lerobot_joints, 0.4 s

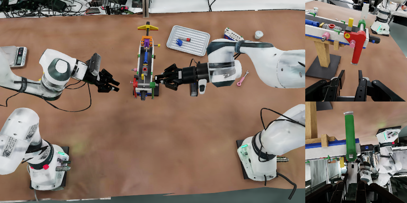R joints 34 -13 15 -151 125 131 42, 275 -31 310, 5 96 -26, -99 8 10, 21. L joints 74 44 -105 -161 -39 165 94, 297 170 215, -14 -81 -57, -97 1 23, 33. Camera -271 20 1221, 43 -2 -90, -4 -100 0
{"right_j1.pos": 34.4, "right_j2.pos": -12.6, "right_j3.pos": 14.5, "right_j4.pos": -151.2, "right_j5.pos": 125.1, "right_j6.pos": 131.3, "right_j7.pos": 41.9, "right_grip.pos": 24, "left_j1.pos": 73.8, "left_j2.pos": 43.6, "left_j3.pos": -104.6, "left_j4.pos": -160.5, "left_j5.pos": -39.3, "left_j6.pos": 164.9, "left_j7.pos": 93.9, "left_grip.pos": 38}

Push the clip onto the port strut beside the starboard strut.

{"right_j1.pos": 33.7, "right_j2.pos": -13.0, "right_j3.pos": 14.9, "right_j4.pos": -151.4, "right_j5.pos": 125.1, "right_j6.pos": 131.1, "right_j7.pos": 41.9, "right_grip.pos": 0, "left_j1.pos": 63.5, "left_j2.pos": 53.8, "left_j3.pos": -98.7, "left_j4.pos": -161.0, "left_j5.pos": -38.9, "left_j6.pos": 176.3, "left_j7.pos": 103.3, "left_grip.pos": 38}
